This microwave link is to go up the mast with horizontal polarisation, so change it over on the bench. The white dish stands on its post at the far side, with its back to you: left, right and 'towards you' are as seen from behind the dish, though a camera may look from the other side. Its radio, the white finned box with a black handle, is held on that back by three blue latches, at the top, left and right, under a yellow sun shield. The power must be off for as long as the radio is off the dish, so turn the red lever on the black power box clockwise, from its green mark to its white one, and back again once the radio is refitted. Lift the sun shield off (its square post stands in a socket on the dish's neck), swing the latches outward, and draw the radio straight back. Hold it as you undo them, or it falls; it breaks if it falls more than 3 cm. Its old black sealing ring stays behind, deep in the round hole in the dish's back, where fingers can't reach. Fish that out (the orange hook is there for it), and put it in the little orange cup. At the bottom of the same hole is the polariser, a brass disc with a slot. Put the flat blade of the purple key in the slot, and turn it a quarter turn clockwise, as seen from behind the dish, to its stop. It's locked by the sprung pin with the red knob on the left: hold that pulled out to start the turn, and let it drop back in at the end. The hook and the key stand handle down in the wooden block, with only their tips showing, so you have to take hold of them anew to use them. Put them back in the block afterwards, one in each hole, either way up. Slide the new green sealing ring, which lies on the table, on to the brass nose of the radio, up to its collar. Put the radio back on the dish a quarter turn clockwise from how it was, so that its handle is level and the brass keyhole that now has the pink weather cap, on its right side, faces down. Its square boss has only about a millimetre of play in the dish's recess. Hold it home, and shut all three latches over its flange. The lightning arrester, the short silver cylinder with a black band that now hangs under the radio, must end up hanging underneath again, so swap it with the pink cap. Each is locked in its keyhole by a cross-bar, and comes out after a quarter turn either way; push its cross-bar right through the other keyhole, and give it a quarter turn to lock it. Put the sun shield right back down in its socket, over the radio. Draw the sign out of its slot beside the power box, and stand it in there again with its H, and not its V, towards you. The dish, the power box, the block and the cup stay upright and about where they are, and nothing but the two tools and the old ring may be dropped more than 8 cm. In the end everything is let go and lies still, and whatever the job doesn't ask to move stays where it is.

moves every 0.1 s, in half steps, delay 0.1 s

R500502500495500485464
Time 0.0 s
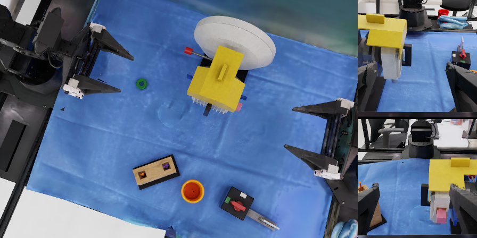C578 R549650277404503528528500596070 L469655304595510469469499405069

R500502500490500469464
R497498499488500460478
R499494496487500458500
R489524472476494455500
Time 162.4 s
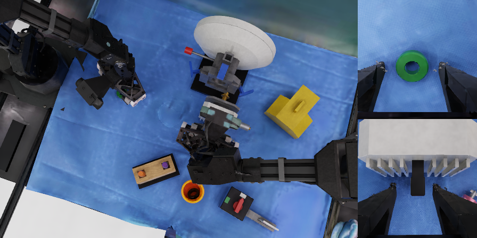C578 R519714288522579557593501463035 L454724315485598487433500574054

R504504501
hold
hold
hold
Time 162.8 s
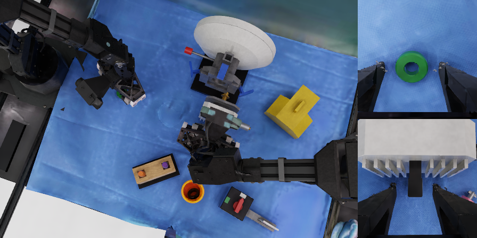C578 R519715288523579557593500463035 L454724315485598486433500574054

hold
hold
R502500499500502500465 L500500500500500500460
R502500499500502500465 L502500499500500500460
R502500499500500500479 L500500500500500500460
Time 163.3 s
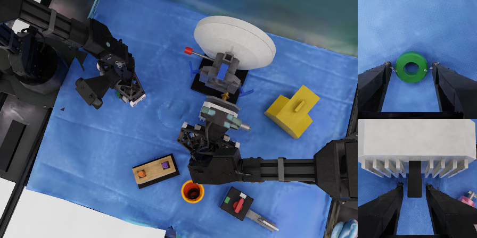C578 R519715288523579557593500463012 L454725315485598486433500574032

R503500501500500500489 L500500500500500500469
R501500497500500500489 L500500500500500500469
R502498499500500500489 L500500500498500501469
L503490501
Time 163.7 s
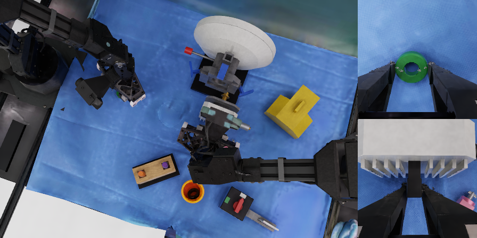C578 R519715288523579557593500463012 L454725315485598486433500574032

L504478505
R499490498 L508468506
R499480496 L515464508
R498470492 L517462507
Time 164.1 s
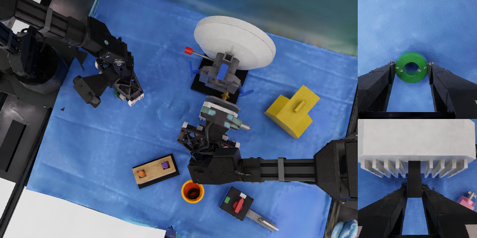C578 R520715288524579557593500462012 L453721315483598486434500575032

R494460487 L517462507499494496490
R485450479 L525462501492480494490
R477440472500498506490 L530464495485470492490
R467434456500496508490 L536462489480462489490
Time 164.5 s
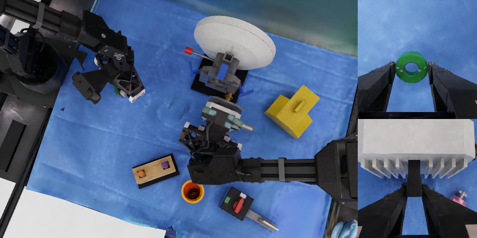C578 R521712286527578556592497460012 L455716315486597481429504570032

R463436440500496508490 L538462486476460491490
R461438435504494507490 L540462486474458491490
R463440436507494508490 L540462486474458491490
R474446456527492513490 L540460488474458489490
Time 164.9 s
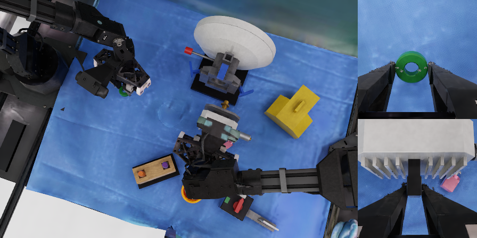C578 R517705278526578556592498461012 L459711312495594467416514553032

R482450476543490516490 L540460486472460490490
R488450489554484519490 L540460486472460492490
R492450494559480521490 L537462484470462492490
R493444498560476523490 L535460485469462493490
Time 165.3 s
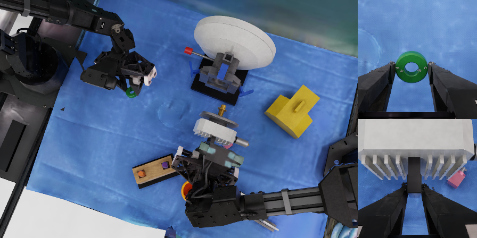C578 R515700274515561578593517468012 L465704309511587451407526527032

R490438495558472526490 L533460485469464495490
R490436495554470527490 L535460485469464495490
R490438495553466528490 L535460485467464496490
R491438492551462528490 L537458484465466496490
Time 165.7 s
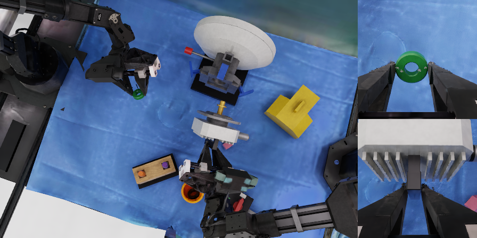C578 R515695275499537593593534488012 L470699306522578441405532506032

R491438490548460527490 L538458486465466496490
R490436487544456528490 L537456484463466497490
R492438488541454529490 L537456484463468497490
R493438485537448530490 L539454484461468497490
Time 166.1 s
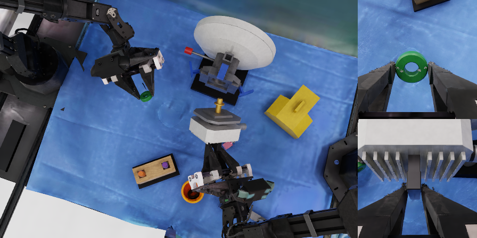C578 R515687275470505595584549523012 L476692302538562431408532479032

R493438483532446530490 L540452486461470497490
R493440483526444530490 L541450485461470497490
R495438483520442531490 L541452483460472500490
R498440488512440532490 L540450481458474500490
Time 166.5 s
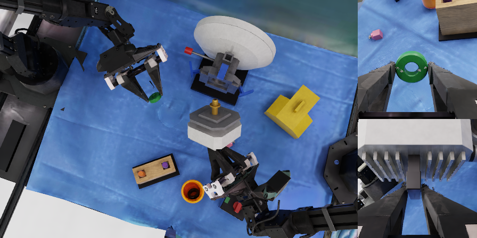C578 R515680273445487582564556552012 L482685300550548427413528459032

R501440491506440534490 L540450479458476500490
R503440489500438534490 L542448479458478499490
R506440486496438533490 L542448479458478499490
R511452482489436526490 L542446479456478499490
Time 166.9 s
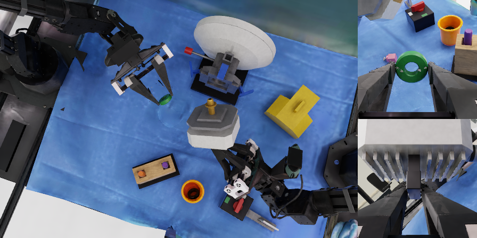C578 R515671272421472554523568569012 L490676296562528426421515440032

R516468478486434521490 L541446477456480499490
R516498478478434511490 L539460477466486500490
R513520481476436503490 L537474476477490499490
R511532482470438497490 L535482479487494498490
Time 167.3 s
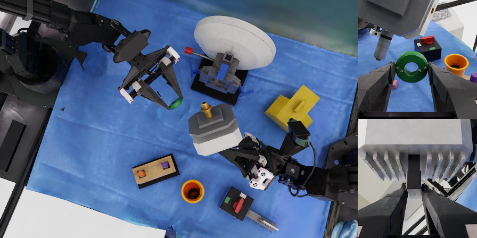C578 R518671269407472524491580559012 L495671292568514428428501431032

R510538484464440492490 L529488480492498496490
R510544484459440490490 L528490483
R510550484458440486490 L528488483498498494490
R505534490477462493490 L521488487
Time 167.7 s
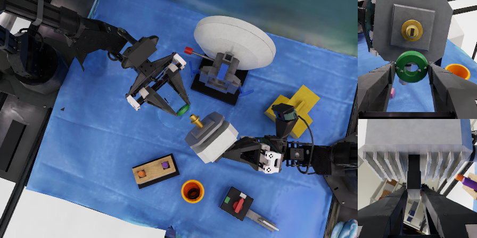C578 R520679266402481495480594528012 L499672289569513429428499430032

R503510495494482500490 L515486493
R496494495502494506490 L513482500
R493490498502498506490 L511482501
R492490502502502506490 L509484501
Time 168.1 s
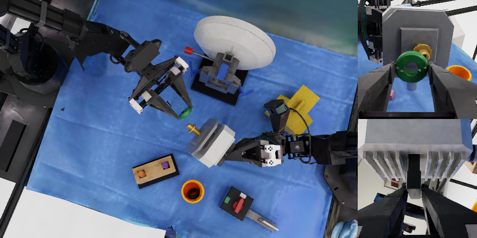C578 R521682265402483488481596522012 L500673288569513429428499430032

R492490502502502506490 L508482500
R494492502 L506486498
R497494499 L504490501
R497498499 L502494499
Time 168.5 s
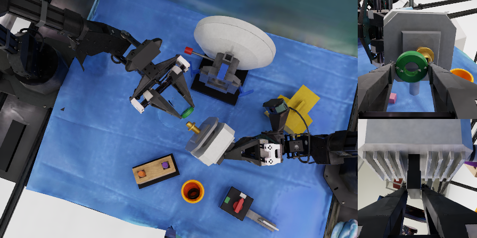C578 R520681266402481489479595522012 L501671288570512429429500430032

L500496500
hold
R499500496
hold
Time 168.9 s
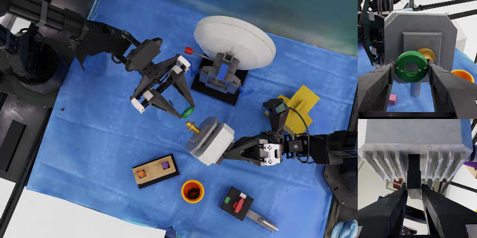C578 R520681266402481489479595523012 L501671288570511429429500430032

hold
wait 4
L498502494500494500490
L494502487501488502490
L491506486501490504490
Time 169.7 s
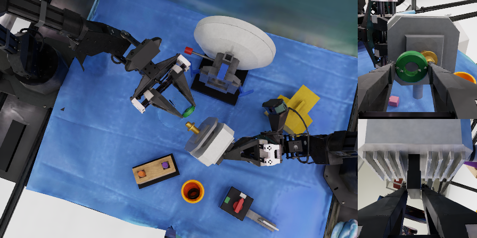C578 R520681266402481488479595523012 L501670288572510431431501428032

L490510487501490504490
L491512490501486504490
L491512490499488504490
L488516487500488506490
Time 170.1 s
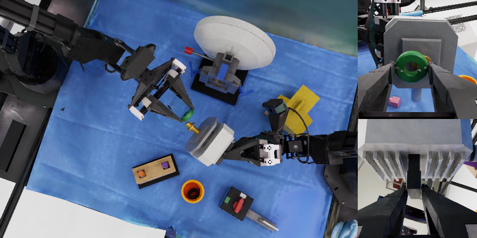C578 R520681266402481489479595523012 L500669285576511436436502423032

L488516487500486506490
L488514487500488506490
L491514492500492506490
L494512500499496504490
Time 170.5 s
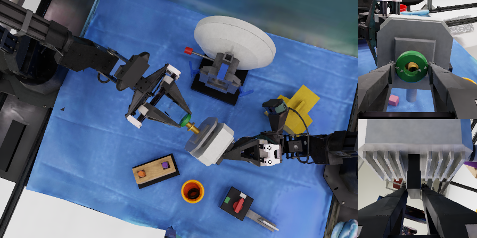C578 R520681266402481489479595523012 L499670283580512442441501419032

L495512504
L494512502
L494510502
L496510499
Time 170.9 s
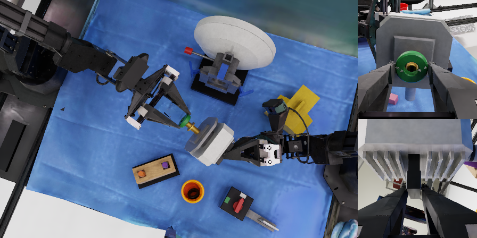C578 R520681266402481489479595523012 L499671283581512442442501419032

L498508501
hold
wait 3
L503504497
L507506496
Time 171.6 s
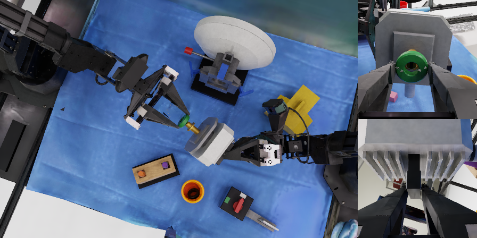C578 R520681266402481488479595523012 L499672283581513442442500419032

L508506498
L509500495
L512498492
L515496489
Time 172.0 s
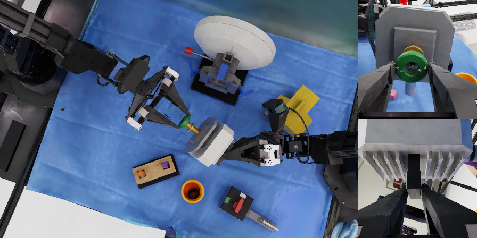C578 R520681265403481488479595523012 L499673283580513442442500419032

L520498490
R502500508 L519500488
R502500512 L515498489
R501498516 L512496490
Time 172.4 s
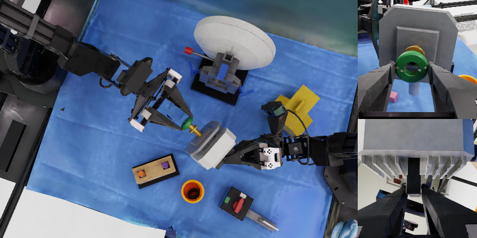C578 R520681263403482485479595522012 L501674282581513443442500418032

R500498519501506502490 L508496491
R500498521501506502490 L507494489
R500496521499508503490 L505494490
R500498521501508502490 L505494490
R498498521501508502490 L505494490
R498496521499508503490 L505496490
R498496521499508503490 L505494490
R498498521501508502490 L505494490
R498498521500508500490 L506494492
R499496523501508502490 L506494492
R498498521498508501490 L505494490
R498496521499508503490 L499492496503510501490
R498498521501508502490 L493490504503518501490
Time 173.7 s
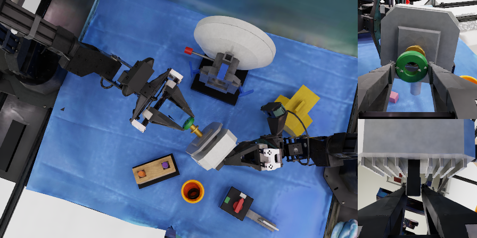C578 R520681263403482485479595522012 L501674282581514442442500419032

R500498521500506500490 L487488510504520501490
R500498515 L484482515503518497490
L481478519503510497490
R499500490 L481480521
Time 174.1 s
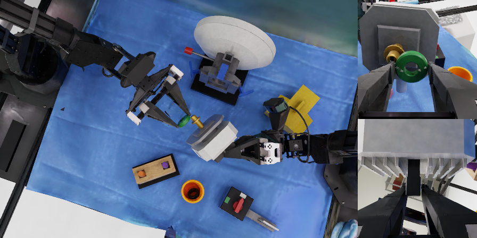C578 R520681268402481490479595523012 L498672284574516434433501426032

R499500484 L486488517
R500500485 L493494511
R499502490 L498496507
R500500492 L504500501
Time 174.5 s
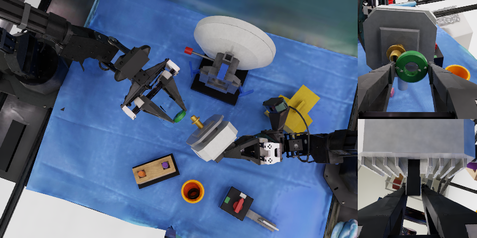C578 R520680267402481489479595523012 L496671286573515434433502426032

R501502496 L511502496
L512502492
L515500489
L517496486
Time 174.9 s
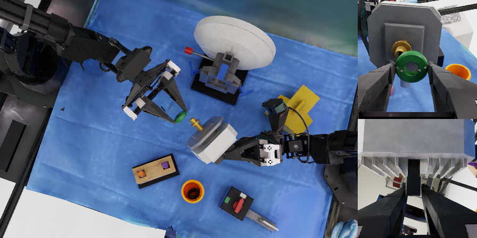C578 R520681266403481488479595523012 L497673285574516434433500426032

L519498488
L516494491
L511492496
L510490499
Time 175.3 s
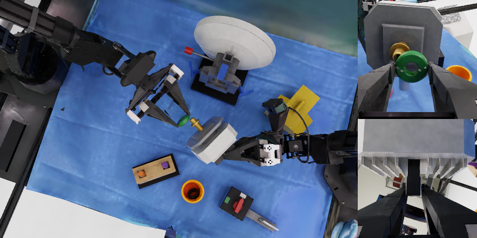C578 R520681266403481488479595523012 L499673284573516434433500426032

L508490498
L508490498
L508490498
L506492498
L504494501
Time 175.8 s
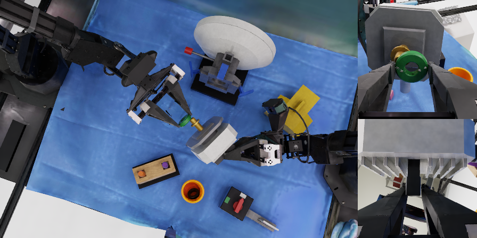C578 R520680266403481488479595523012 L500672284574516434433501425032

hold
hold
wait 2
L503502503
L507500510
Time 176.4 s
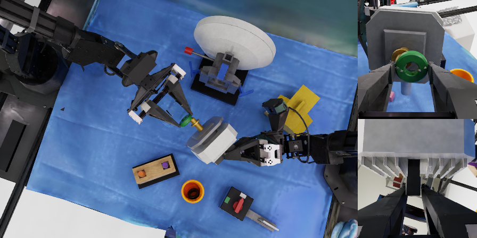C578 R520680266403481488479595523012 L500672283574516434433501426032

L507498508
L510498513
L513498515
L511498515
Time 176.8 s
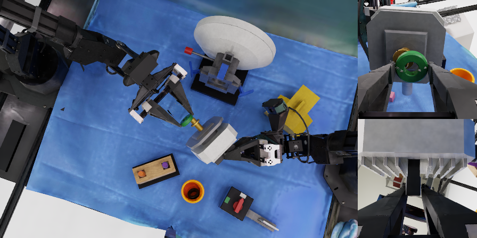C578 R520680266403481488479595523012 L501672284573516433432502426032

L508500512
L504500507
L502500508
L502500506
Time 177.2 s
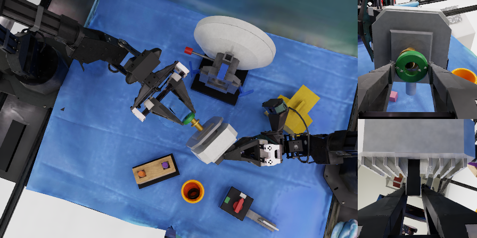C578 R520680266403481488479595523012 L501672285573516434433502426032

L504496507
L502498506
L501500504
hold
hold
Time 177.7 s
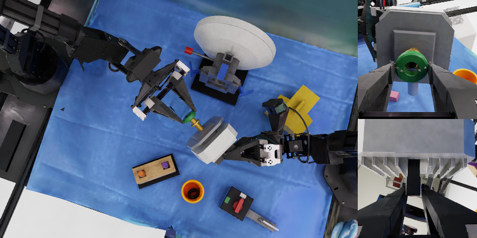C578 R520680266403481488479595523012 L502672286574515434433501426032

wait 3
L502502499
L505504496
L506506494
L508504491
L509502489
L511504488
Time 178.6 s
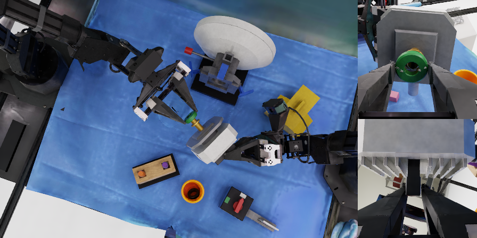C578 R520681266402481488479595523012 L503673285574515434433500425032

L513504488
L510506486
L508504491
L502502493
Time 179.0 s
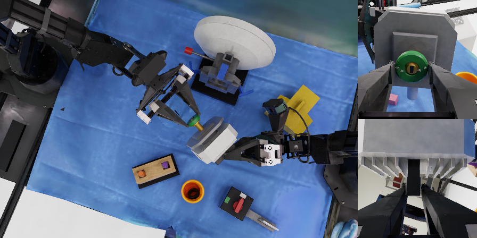C578 R520681266403482487479595523012 L504673284574515434433500425032

L503500495
L503502497
L503504497
L503502495
L503502497
L501500496
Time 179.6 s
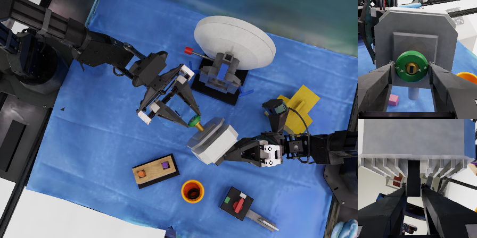C578 R520681265403482487479595523012 L505673284574515434434500425032

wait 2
R497498505 L499502496
L499502496
L501502496
L501500496499502498535
L499500496499502498535
L499500496500502500529
L497496499499502498510
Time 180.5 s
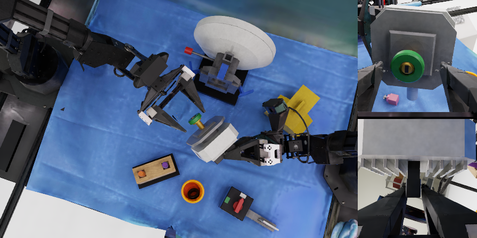C578 R520680266402481489479595523012 L505674283574516434433501425065

R501502496 L493496504
R501500496 L487496510
L482496516
R501502496 L480498523
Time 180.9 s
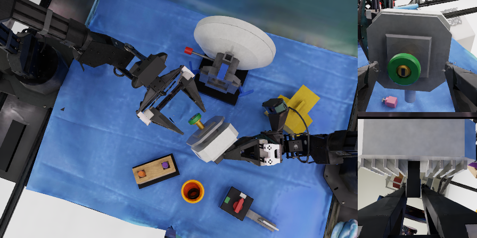C578 R520680266402481488479595523012 L504673283573514433432502427067

L469500535
L457500543
L460500561504494513500
L466506573508494525500
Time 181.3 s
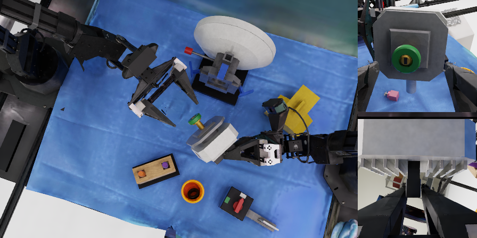C578 R520681266402481488479595523012 L498671289573516433432501427067

R494500502496514501490 L479512588515486535500
R487502504494526500490 L488518596523480541500
R482506503491532499490 L495516598531474539500
R482510503491534497490 L498510601534468535500
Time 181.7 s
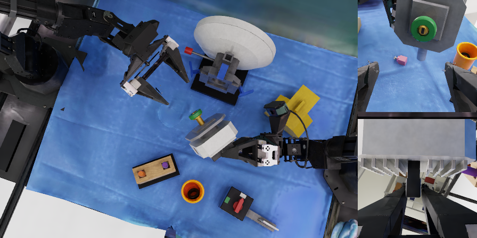C578 R518680267402481501481596523012 L495673304572539443441492420067

R483510507491536497490 L500508602535462531500
R482510510491536499490 L501508604536458527500
R480510510491536499490 L504504572527472513500
R480510508491536497490 L504496541515486502500
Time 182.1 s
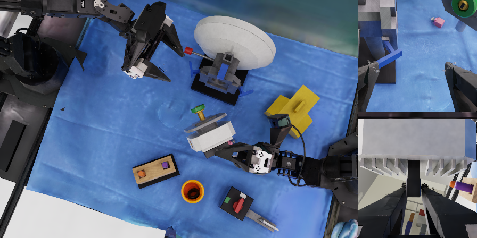C578 R515681269405481523486597521012 L494674318573560466460498408067

R479508507491538497490 L503500518506494500500
R481510506491536499490 L504496513
R481512506491536499490 L504498511
R481510506491536499490 L505496511
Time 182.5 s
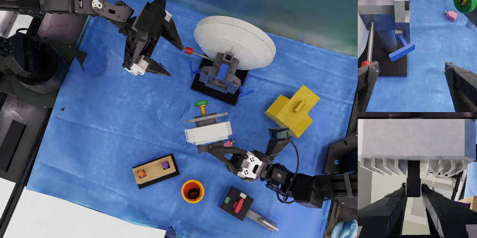C578 R512681271413484546492598519012 L494675319573561469461500408067

R480510504491534497490 L504496507
R480510504491534497490 L502498506
R480510504491534497490
R480510504491534499490
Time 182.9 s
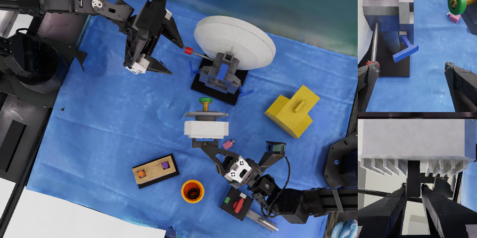C578 R509682273425488565497599515012 L495674320574561470462500407067

R481508506489534499490
R481510508491534499490
R489512526488532502490
R494512540487530504490
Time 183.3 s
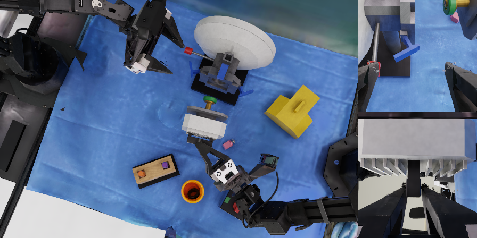C578 R506684275441493581499600508012 L495674321574561470462500407067

R502510546490520503490
R507504550496512501490
R511502549498506501490
R511500543
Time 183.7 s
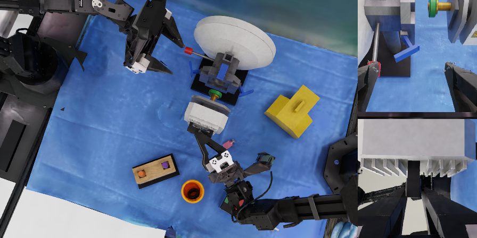C578 R507686281450497586499600503012 L495674321574561470462500407067

R506496527
R502490514
R499488503
R498488501
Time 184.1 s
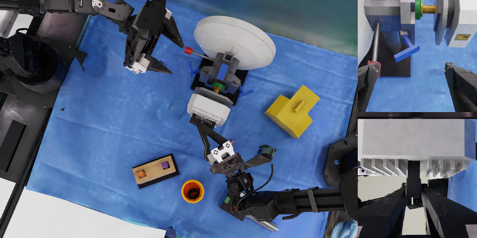C578 R508687286451498587499600502012 L495674321574561470462500407067

R498490501
R498488501
R501490502
R501496502
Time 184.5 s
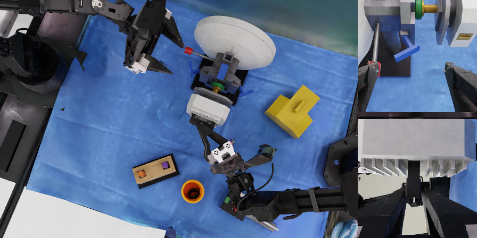C578 R508686285450497586499600503012 L495674321574561470462500407067

hold
hold
hold
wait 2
R499500503 L500502500500502500478
